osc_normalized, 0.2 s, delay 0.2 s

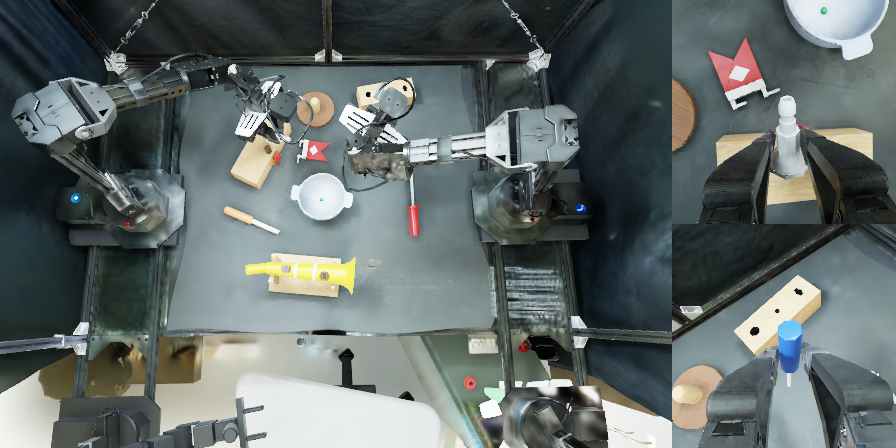R 191 -129 173, 77 -33 -55, -50 -85 -19, 15. L 155 121 115, -28 -37 -88, -89 43 11, 16. Camera -266 -8 1058, 21 -1 -98, -1 -100 1

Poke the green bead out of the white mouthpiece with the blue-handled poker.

[0.127, -0.035, -0.030, -0.059, -0.014, 0.060, 1.00, 0.055, 0.089, -0.021, 0.077, -0.061, -0.003, 1.00]
